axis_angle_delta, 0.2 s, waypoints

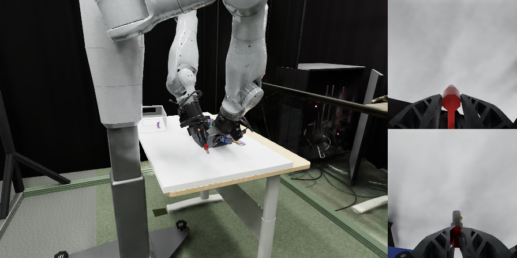R 282 -100 75, -21 46 -86, -91 -42 0, 7. L 271 -76 68, 21 -45 -87, 90 43 0, 17. Camera -75 -883 422, 33 89 -32, 94 -35 0

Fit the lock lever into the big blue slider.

right position: 0.0 0.0 0.0; rotation: -0.05 0.25 0.97 0.1; gripper: 0.0
left position: 0.1 0.0 0.0; rotation: -0.96 -0.25 -0.10 0.1; gripper: 0.0
